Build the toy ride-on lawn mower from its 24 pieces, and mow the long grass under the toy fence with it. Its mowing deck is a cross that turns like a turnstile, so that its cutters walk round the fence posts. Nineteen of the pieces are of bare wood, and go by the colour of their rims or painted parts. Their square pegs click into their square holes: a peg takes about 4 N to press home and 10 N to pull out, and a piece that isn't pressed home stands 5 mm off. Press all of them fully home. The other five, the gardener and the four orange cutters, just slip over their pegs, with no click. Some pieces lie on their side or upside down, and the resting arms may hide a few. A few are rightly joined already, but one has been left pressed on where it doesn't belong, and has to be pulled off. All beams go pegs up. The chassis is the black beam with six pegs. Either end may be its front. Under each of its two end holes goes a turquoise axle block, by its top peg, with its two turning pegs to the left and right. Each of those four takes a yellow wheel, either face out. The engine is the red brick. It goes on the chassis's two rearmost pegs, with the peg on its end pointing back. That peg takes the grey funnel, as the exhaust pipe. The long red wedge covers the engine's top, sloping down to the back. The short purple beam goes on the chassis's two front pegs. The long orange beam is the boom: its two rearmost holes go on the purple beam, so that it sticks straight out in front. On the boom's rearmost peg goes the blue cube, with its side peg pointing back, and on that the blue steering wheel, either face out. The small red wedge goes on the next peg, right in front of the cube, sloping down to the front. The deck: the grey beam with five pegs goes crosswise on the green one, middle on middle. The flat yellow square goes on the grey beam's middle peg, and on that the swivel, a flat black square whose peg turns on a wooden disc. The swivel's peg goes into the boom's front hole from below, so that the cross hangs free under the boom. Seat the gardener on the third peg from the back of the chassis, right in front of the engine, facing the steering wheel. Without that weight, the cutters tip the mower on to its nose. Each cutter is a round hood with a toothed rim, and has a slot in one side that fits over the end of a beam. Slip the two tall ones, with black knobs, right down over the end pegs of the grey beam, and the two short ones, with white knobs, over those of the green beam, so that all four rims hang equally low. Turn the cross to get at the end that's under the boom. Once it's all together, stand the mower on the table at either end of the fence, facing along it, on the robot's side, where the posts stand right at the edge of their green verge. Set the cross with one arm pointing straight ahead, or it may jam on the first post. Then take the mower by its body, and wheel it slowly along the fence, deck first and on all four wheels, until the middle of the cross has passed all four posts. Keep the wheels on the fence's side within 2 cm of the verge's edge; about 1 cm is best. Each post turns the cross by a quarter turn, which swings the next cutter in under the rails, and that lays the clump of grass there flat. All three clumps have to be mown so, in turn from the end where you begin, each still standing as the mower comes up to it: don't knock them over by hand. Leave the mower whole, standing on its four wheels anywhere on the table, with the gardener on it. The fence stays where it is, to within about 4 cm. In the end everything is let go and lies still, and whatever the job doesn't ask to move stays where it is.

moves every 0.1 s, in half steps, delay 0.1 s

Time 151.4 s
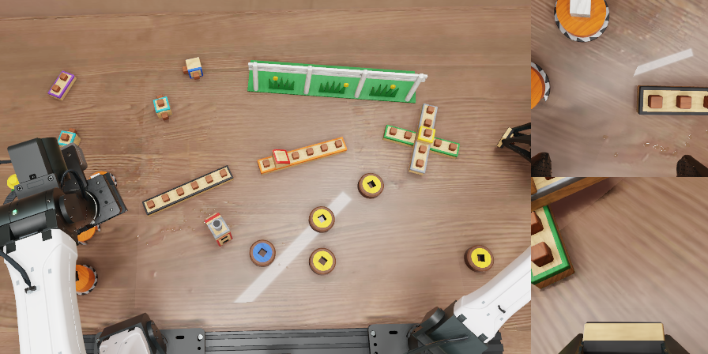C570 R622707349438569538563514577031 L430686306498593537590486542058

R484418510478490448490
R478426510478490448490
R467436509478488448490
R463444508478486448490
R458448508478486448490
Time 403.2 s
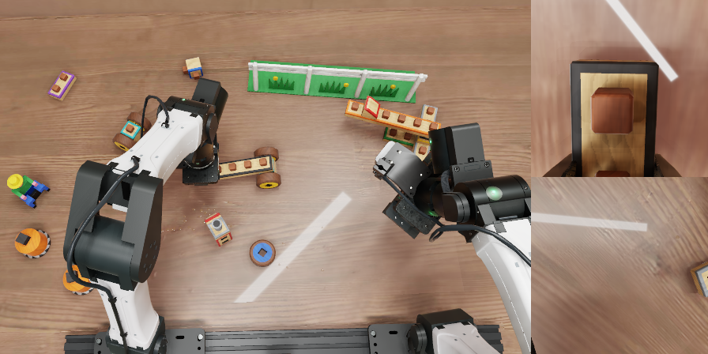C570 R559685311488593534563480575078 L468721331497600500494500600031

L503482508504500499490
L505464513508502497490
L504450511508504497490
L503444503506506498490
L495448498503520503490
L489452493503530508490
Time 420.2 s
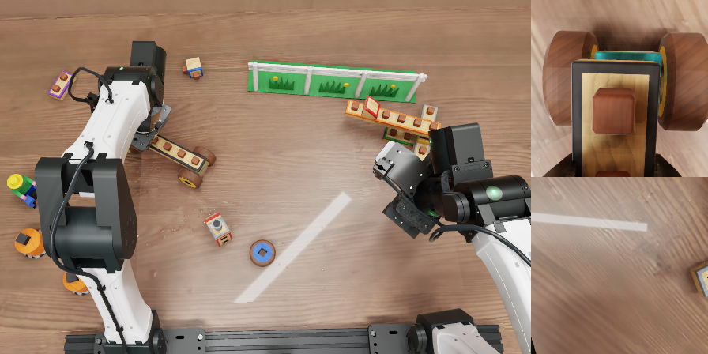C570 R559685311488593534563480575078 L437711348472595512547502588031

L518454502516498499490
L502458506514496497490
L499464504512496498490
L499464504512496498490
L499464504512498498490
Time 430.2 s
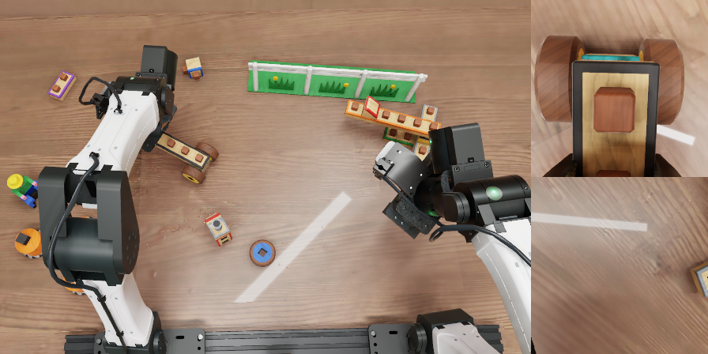C570 R559685311488593534563480575078 L437709350465591522546496589031

L495508498
L492510496
L489512498
L490510497
L493510498
L495508498
L495508498
L495508498
L495508498
L497506497
L497506497
L497506497
L499506496
L501506496
L501506496
L501506496
L499506496
L498506494
L498506494
L498506494
L498506494
L499506496
L496506495497500503490
L492506494
L492504494
L494504494
L494504494
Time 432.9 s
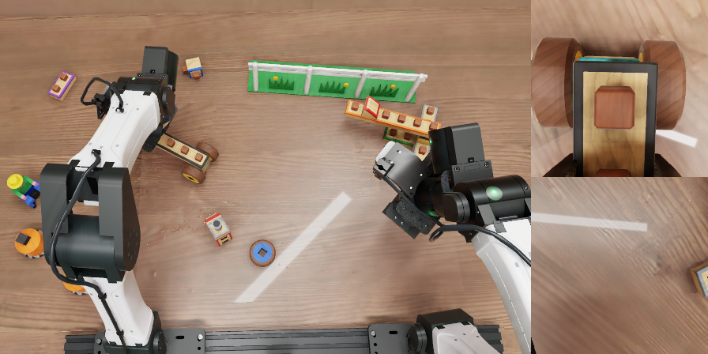C570 R559685311488593534563480575078 L437710350464591521546497589031

L494504494
L496504493
L496504493
L496504493
L496504493
L498504494
L502502495
L502502495
L501502496
hold
L497502497
L497502497
L499502496
hold
L499502496
L497506497
L496510495
L497516492494500502490
L499520490492500503490
L499522490492500503490
L499522492492500503490
L501524489492500501490
L502528489490500501490
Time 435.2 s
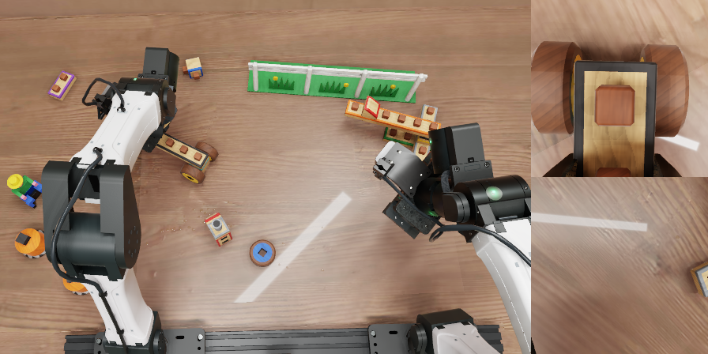C570 R559685311488593534563480575078 L436711351462590521546498589031

L502528487489500499490
L504528486489500499490
L504528486490500497490
L506528485490500497490
L506528485489500498490
L506528485489500498490
L506528485490500497490
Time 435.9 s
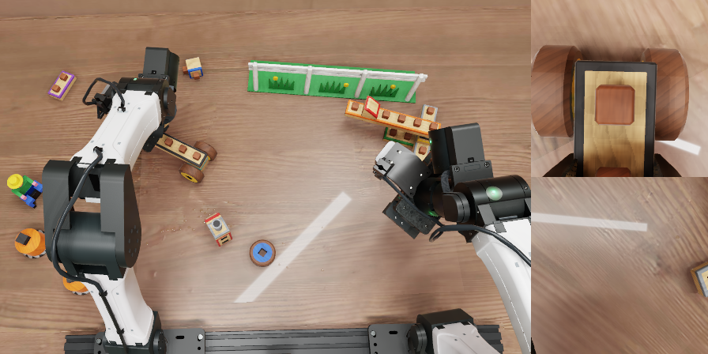C570 R559685311488593534563480575078 L436711351461590521545499589031

L507528485490500495490
L507528485490500495490
L509528484490500495490
L506520487490500497490
L501514489492500496490
L499506492495500498490
L500498494
L501492497497500499490
L500484500500500500490
L510478499501500497490
L520476495505502496490
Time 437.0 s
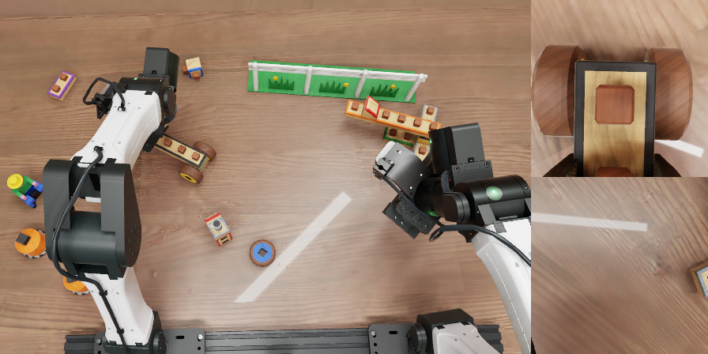C570 R559685311488593534563480575078 L435711350460589520545501589031

L525472498507502496490
L522472497507500496490
L526468495509500495490
L528466495511500494490
L528462495513500494490
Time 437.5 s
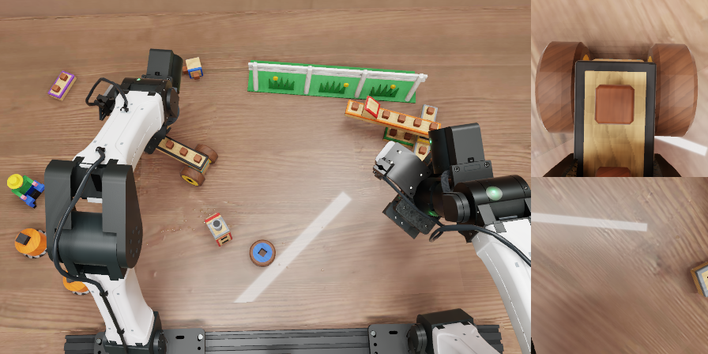C570 R559685311488593534563480575078 L437711349460590520546501589031

L526460495513500494490
L523458499513500494490
L518458504513498494490
L517458507515498493490
L517458507515498493490
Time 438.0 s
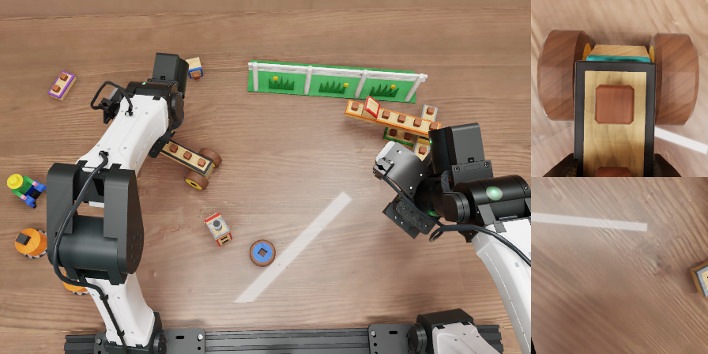C570 R559685311488593534563480575078 L439711348460590520546501589031

L517458507513498494490
L515458507513498494490
L515458507515498493490
L515460512515498493490
L512468511513498494490
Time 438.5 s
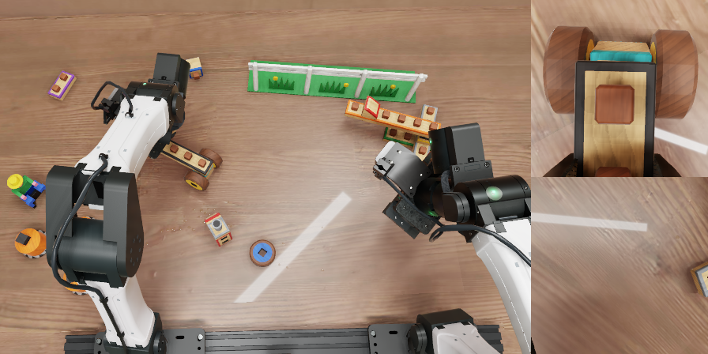C570 R559685311488593534563480575078 L439708347460589522546499589031

L511484507506500494490
L508496506
L506498506
L506498504
L504496505
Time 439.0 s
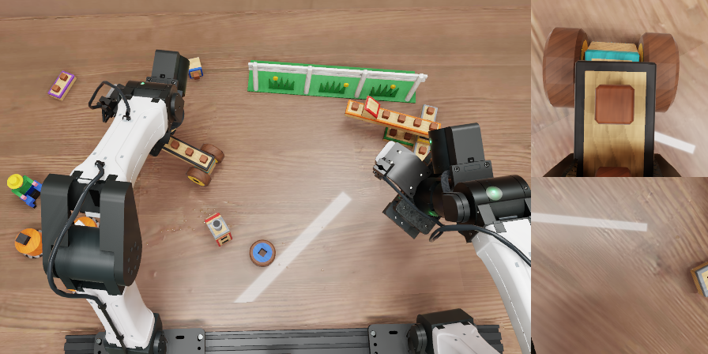C570 R559685311488593534563480575078 L440706348462589524546496589031

L502496506
L500496506
L500496506
L499496504
L499496504
L499496503
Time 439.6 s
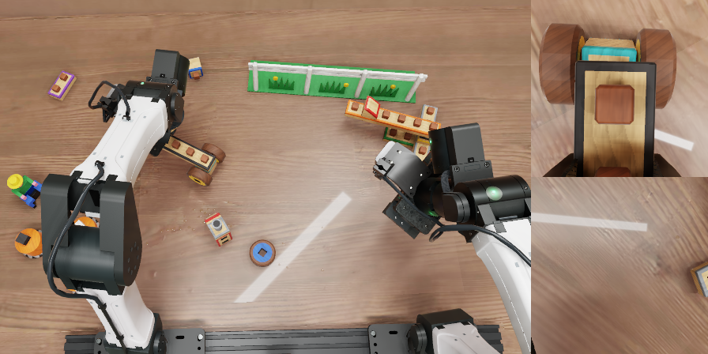C570 R559685311488593534563480575078 L441706348463590524546495589031

hold
hold
hold
R474504517503496503516 L500480500
R450506534506490506516 L499458498
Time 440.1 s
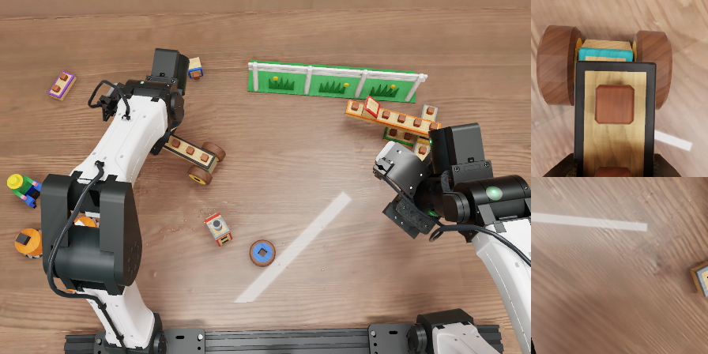C570 R559685311488593535563480575086 L441705348463590524546496589031

R450510532504492507508 L499456503
R443510530503492508500 L494446494
R434508535506492511500 L488440477503502497490
R426508542506492513500 L483432468
R421508542505494513500 L480444454504506492490
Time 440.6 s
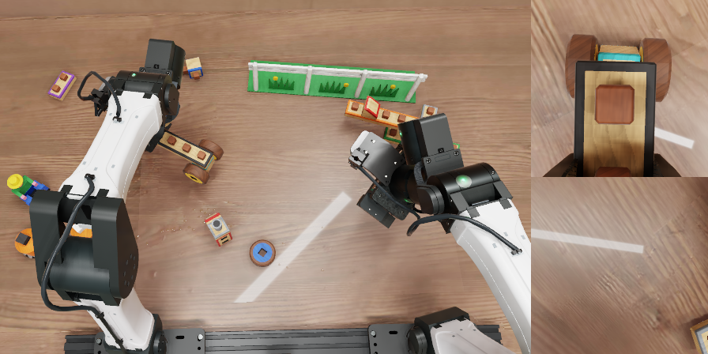C570 R547688319480590539557478579093 L441694344463590524547495588031

R419506540505494515500 L473466439502506489490
R417500541505494515500 L468490418496508489490
R414498540505494515500 L470512407492510488490
R412498540506494517500 L477522407492512488490
R412498538506494517500 L479522408494512487490
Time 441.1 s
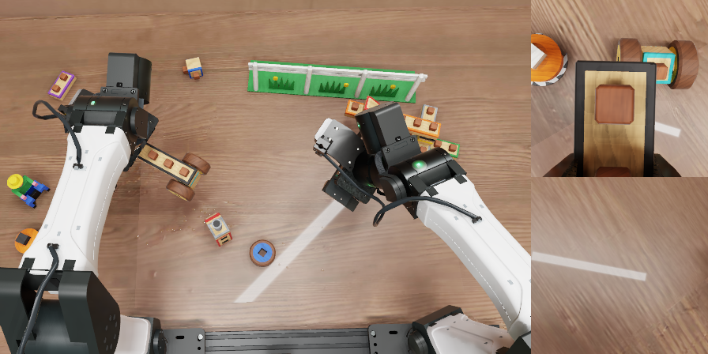C570 R531690328471586541554479582093 L435685330470591530549488586031

R412498534503496516500 L482518411496512489490
R410498533503496516500 L485518412496512489490
R410498533503496516500 L486520414496512489490
R408500529503496516500 L491522423494510489490
R406500528502496518500 L496526432493508492490
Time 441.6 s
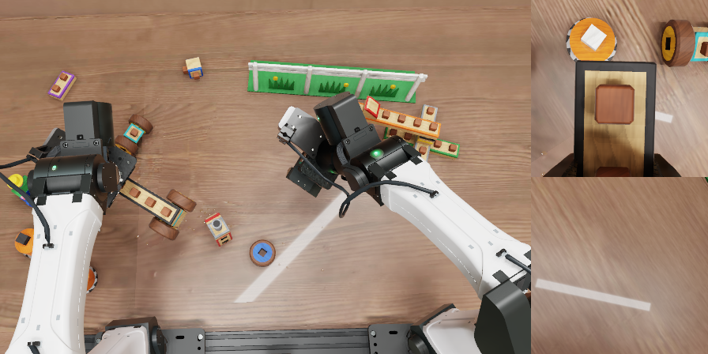C570 R514692334462582543552480583093 L431682314477591535552481583031

R407500525502496518500 L498528439493508492490
R407500523501496516500 L498532458491506492490
R404500522499496517500 L500532475490504495490
R403500520499496517500 L503534484488504496490
R405502518499496517500 L501536485488502496490
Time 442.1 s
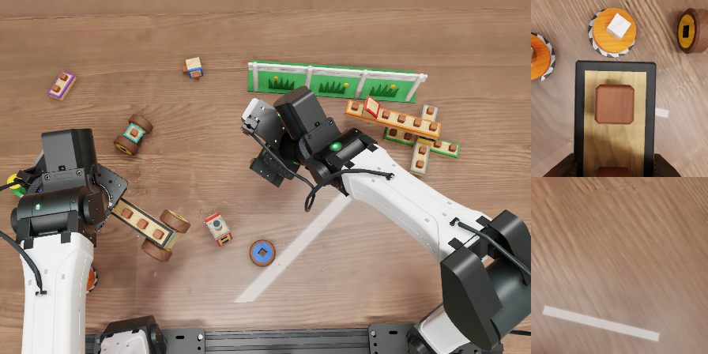C570 R496694339453577543551483585093 L430681308479590538554478582031

R404502516499496517500 L501534485488502496490
R403502514499496517500 L501534485488500496490
R403502512499496517500 L501526491490500497490
R402502510498496518500 L501518496493500498490
R401504508497496516500 L499512496
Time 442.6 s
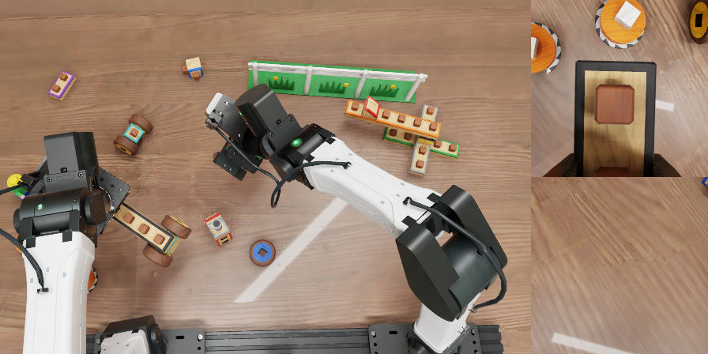C570 R478695343445572542549487586093 L430685306481592534554481582031

R403504506497496516500 L499506498
R399504503497494516500
R401504502498494518500
R401508500498496518500
R406512496495496516500
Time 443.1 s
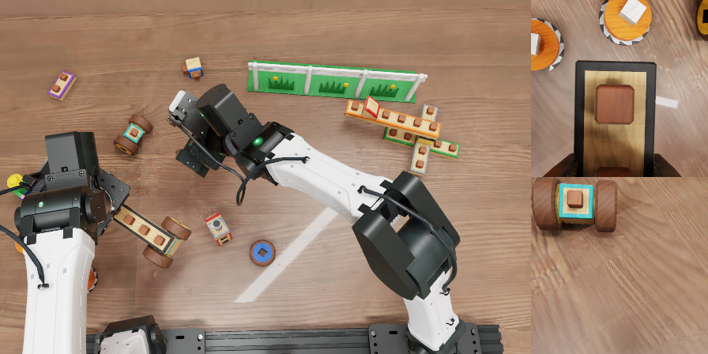C570 R460697344437566540547491588093 L430686306481593533554482582031

R412514496494496515500
R433510495496498512500
R448516497498500511500
R457522498498500511500
R463528498497500510500
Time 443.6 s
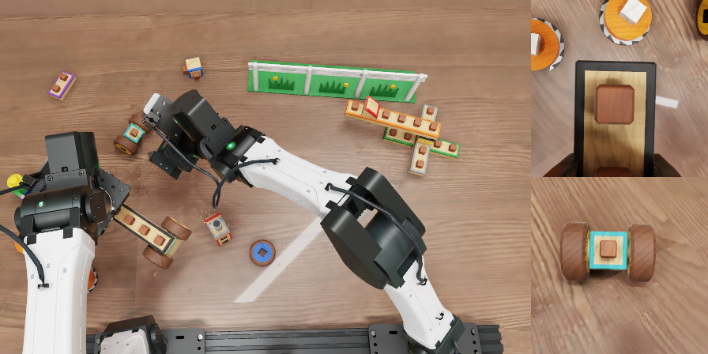C570 R448699344431561539546496588093 L430686306481593533554482582031

R467530496496500508500
R473520494496500508500
R473514496498498505500
R474514498
R473516501
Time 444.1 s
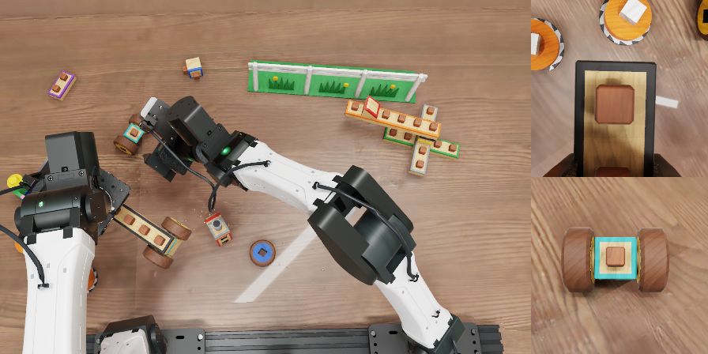C570 R445703345430560539547498588093 L430686306481593533554482582031

R473516501
R473516501
R476510498
R482508496
R483504493
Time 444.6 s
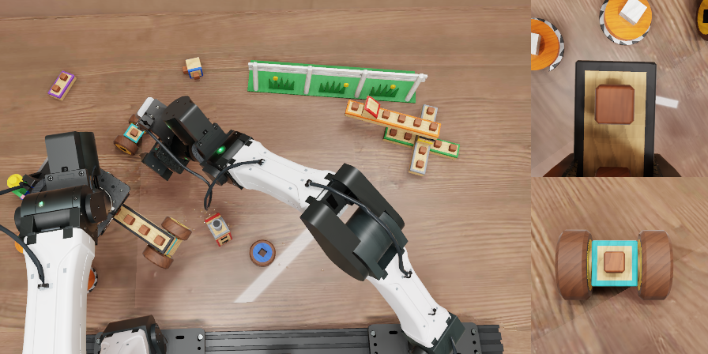C570 R444706346430560539547498588093 L430686306481593533554482582031

R484502495
R484504495
R484502495
R487504494
R492504496
hold
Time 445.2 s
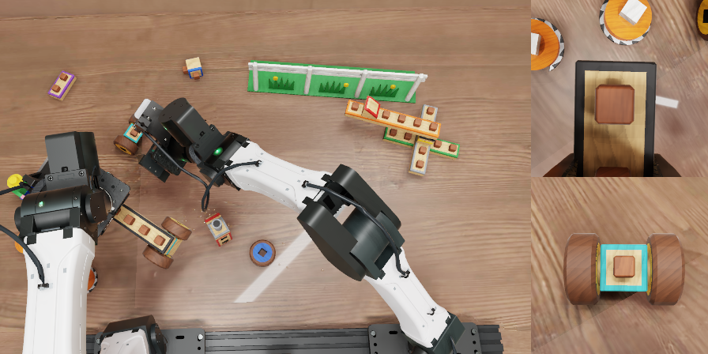C570 R442706345429560538546499589093 L430686306481593533554482582031

hold
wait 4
R520478504498504501500 L499486504
R542456505497508499500 L498472507502500499490
R542456505499508498500 L498468511
R564448502500510500500 L496464520511500502490
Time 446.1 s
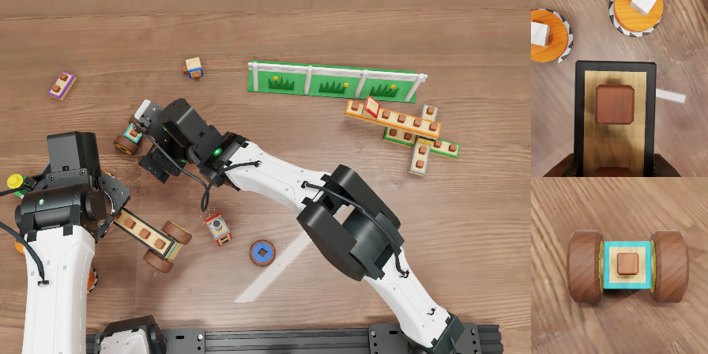C570 R443706344430561537547500588093 L430686305482594529554485583031

R586446505502514499500 L496470518511500502490
R601452506501516497500 L497472516509500501490
R603454505502516499500 L497474516509500501490
R604458503502516499500 L497472516509500501490
R605466498501516497500 L498480511509500501490
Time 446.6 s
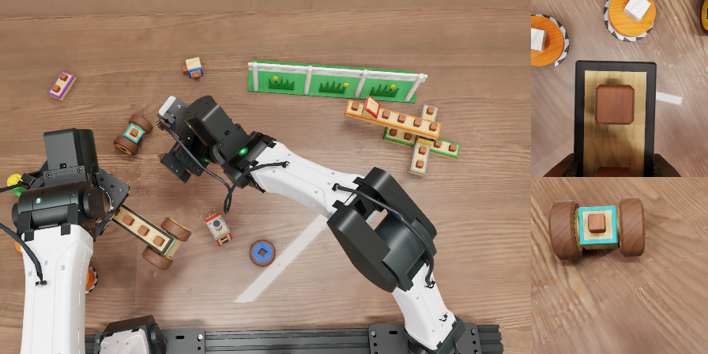C570 R458701343433563540552501585093 L430684306481593532554483583031

R604468496501516497500 L498488507
R606468494503518497500 L499492504
R605468492504518499500 L499492504
R604470490504518499500 L499480504502498499490
R608472489501518497500 L499470503
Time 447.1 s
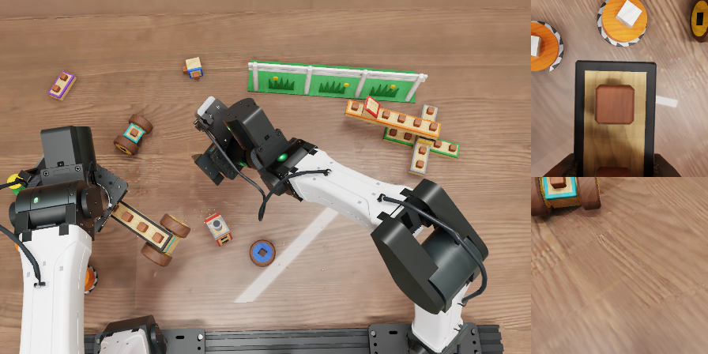C570 R475698341438564545559501581093 L430682307481592533554481582031

R606476487501518496500 L500466500497498499490
R606478483501520496500 L520474510494502496490
R608484476500520494500 L539480523491506492490
R607488474500520494500 L553484531489510491490
R605488475500520494500 L563492538489512491490
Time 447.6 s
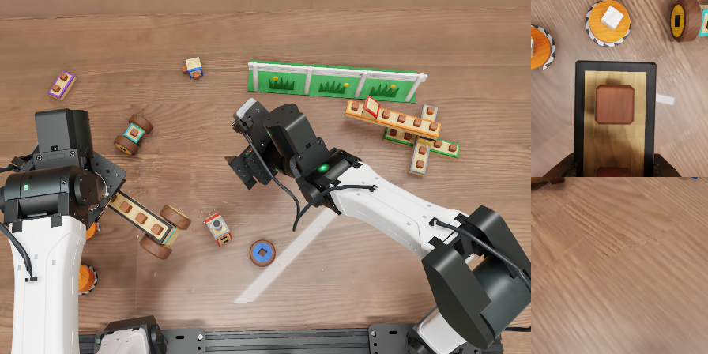C570 R493694337443565550566500575093 L434674310484593532556482581031

R603490473498520494500 L572500543491514492490
R604492471498520494500 L576508544489514493490
R579496477499516496500 L553510526492508494490
R578496475498516494500 L553510526490508495490
R585500469497516492500 L563508529490510495490
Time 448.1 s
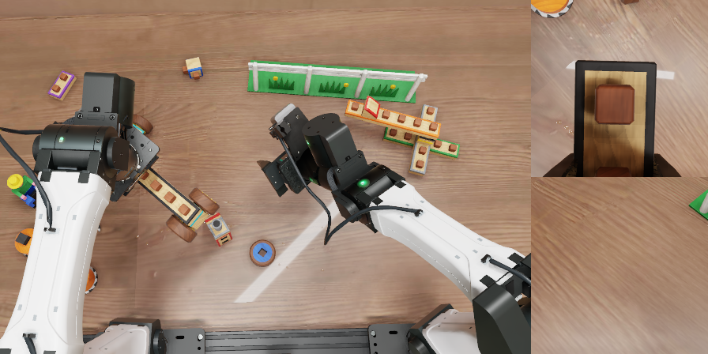C570 R507691334448566554573500569093 L446673319491595530563482575031

R600498464497520492500 L578508537490514495490
R576496474501516496500 L556512521490508497490
R574500470501516496500 L557510519490506497490
R583506463496518493500 L567508522489508499490
R595506457496522493500 L582510529489510498490
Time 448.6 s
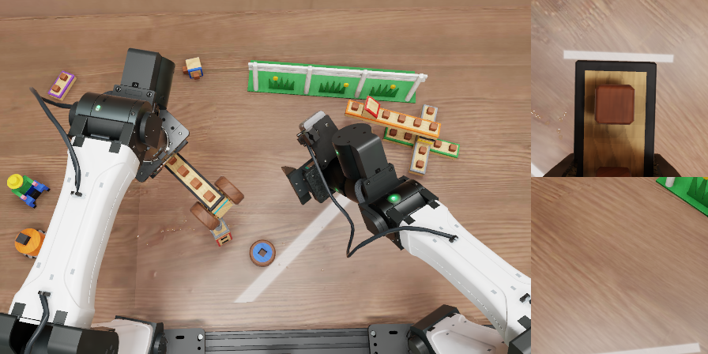C570 R520689328454568557578500562093 L460672326496596527570483570031

R573500471501518496500 L557514519489506499490
R571504467498518494500 L558514514489506499490
R579510460496520493500 L567510515489506499490
R592508454496522493500 L583512520489510499490
R569506466498518494500 L561516513490506501490
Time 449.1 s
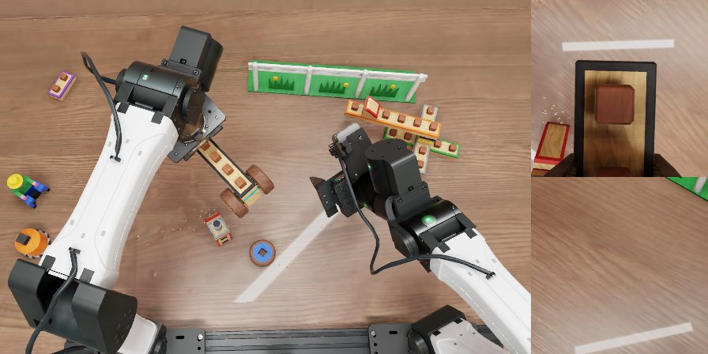C570 R533686322461569561584500554093 L474672332499597524574484565031

R566508465498518494500 L561516507488504502490
R574514456496520493500 L568514508488504502490
R588510449496524493500 L585516515487508500490
R566508463498520494500 L562520508490504501490
R555514469496518495500 L552542503488500502490
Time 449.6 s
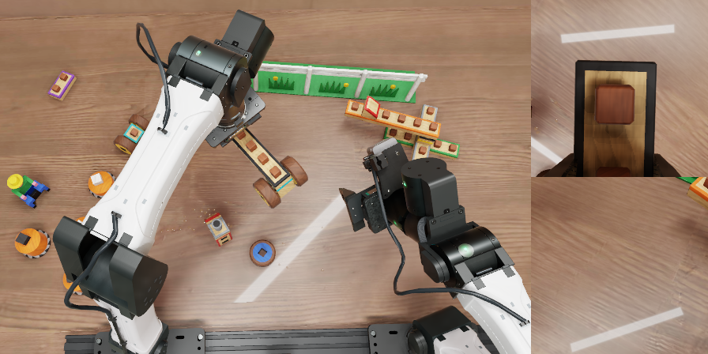C570 R545682315468569565590499544093 L488673336501598520578487561031

R555520464494518494500 L551558500486496503490
R559520463494518494500 L554570498484496503490
R542516473498514494500 L539588497484492503490
R528522482496508495500 L520594497486488503490
R520528485494506496500 L502606489484486503490
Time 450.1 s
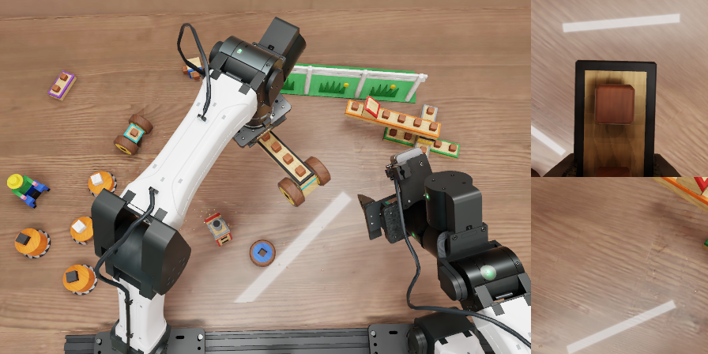C570 R550681312473569567592499538093 L496682339501599517576488564031

R518528485494506496500 L495592480481490506490
R516528486494504496500 L495598479479488507490
R516528486494504496500 L495602480481488506490
R514520491496504495500 L495612479481486506490
R509510495 L492598475480490509490
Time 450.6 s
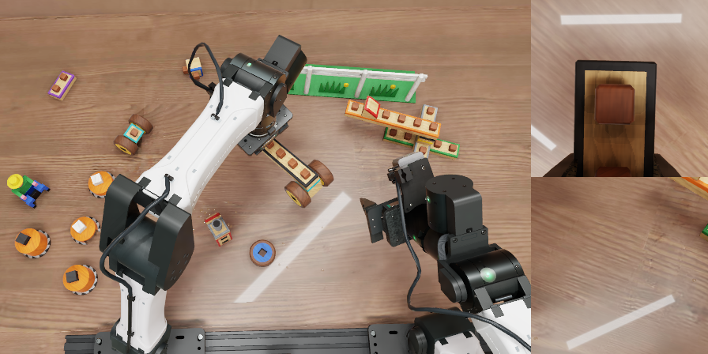C570 R552684310475571566593499537093 L497697339500599513572491569031

R506504498 L491586473482490508490
R504502499 L492576477485492507490
L492574475485492507490
L491572473484492508490
L489566474484494508490
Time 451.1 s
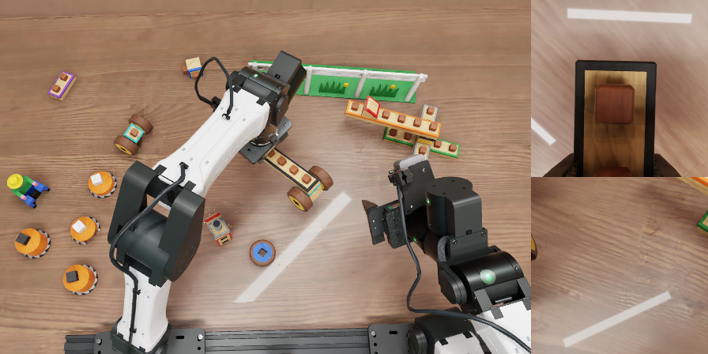C570 R553685310477572566593498536093 L497706339499600510569494573031

L490558476485496507490
L491554473487496505490
L491554473487498505490
L490556472487498506490
L491556473487498506490
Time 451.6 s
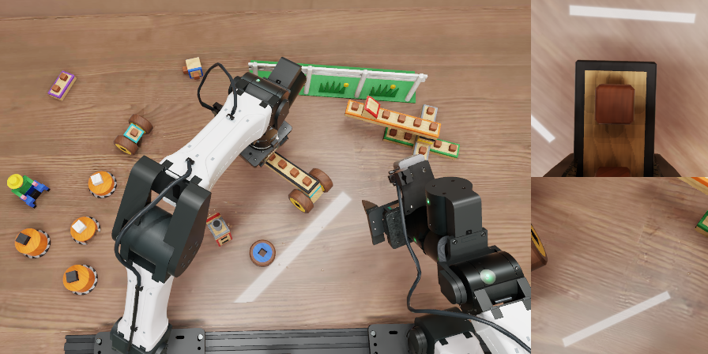C570 R553685310477572566593497536093 L498710339499600509568494573031

L488552472485498507490
L488544472485498507490
L488540472487498506490
L489536474487498506490
L489536474487500506490
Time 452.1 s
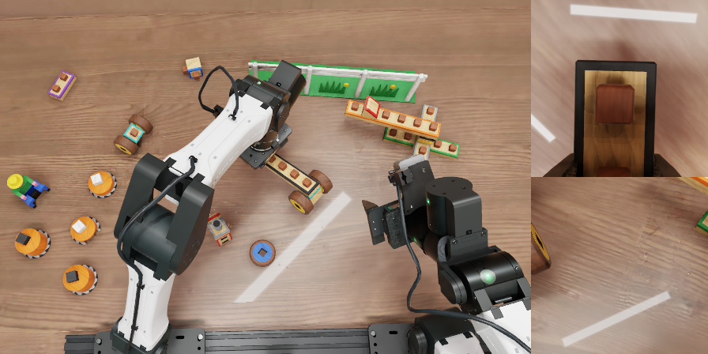C570 R553685310477572566593497536093 L498712339499600508567495574031

L489536474487500506490
L492532475489500506490
L495518485494500502490
L498506494
hold
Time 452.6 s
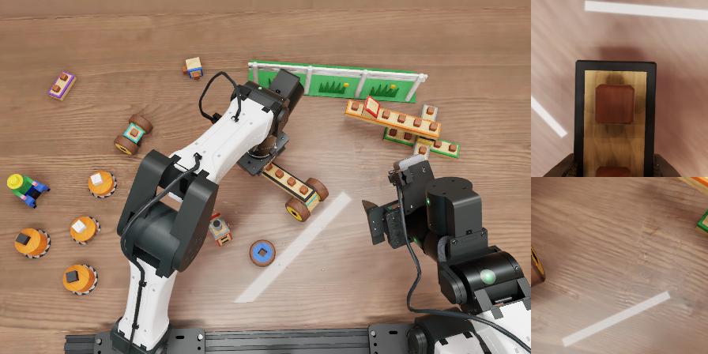C570 R553685310477572566593497536093 L496717336496600503567501574031

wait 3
L499510492497500503490
L499524485496502506490
L494526489495500504490
L492524494
L498510505503498501490
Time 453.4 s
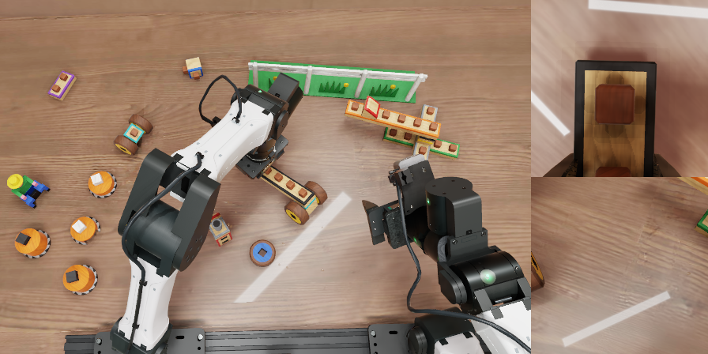C570 R553685310477572566593497536093 L495719334495600501567502574031

L504504511504500499490
L503504509504500499528
L503506509504500499528
L502504506503500501522
L496504499
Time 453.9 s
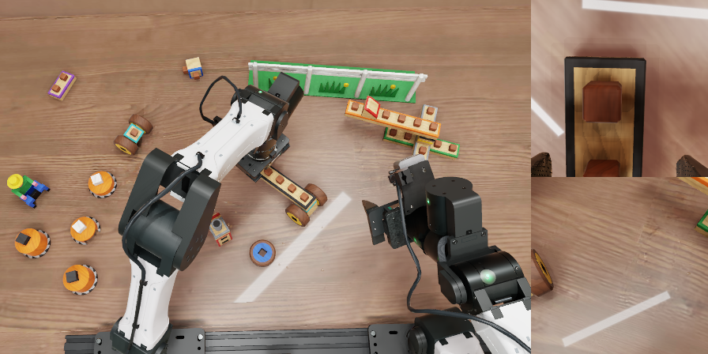C570 R553685310477572566593497536093 L497719336497600503566499575058

L496504499
L496504501
L496504501
L496504501
L502484506504502501500
L510462511508502497500
L510442511508502497500
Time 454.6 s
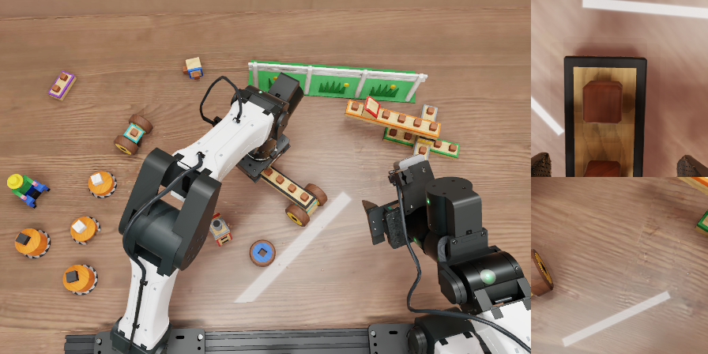C570 R553685310477572566593497536093 L496720335497600503566500575058

L512422511509502497500
L509410514508510493500
L503400509505518490500
L493396517509532482520
L487398523512544473520
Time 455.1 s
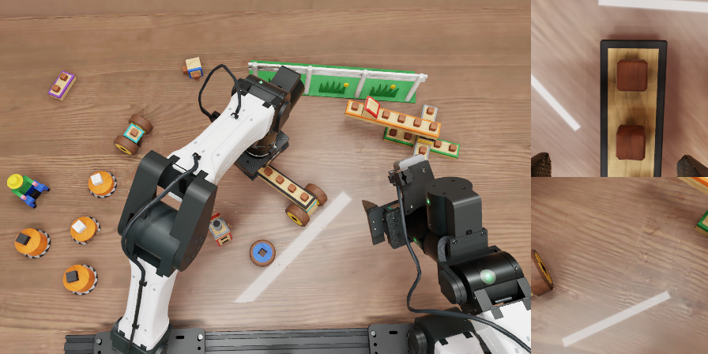C570 R553685310477572566593497536093 L495711333495600498571505570068

L461412528514548468509
L440426529516548465500
L451446519514540472500
L448464509513540477500
L445474506515540476500
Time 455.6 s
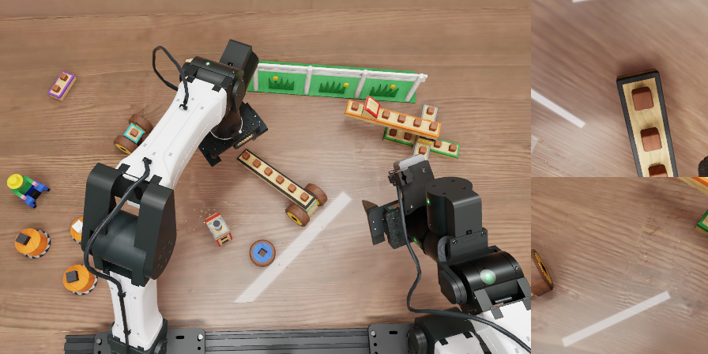C570 R553685310477572566593497536093 L483703338510599502584491554077

L441472505517538475500
L431466509523538475500
L433464508528540476500
L441466505526538478500
L438468504530538481500
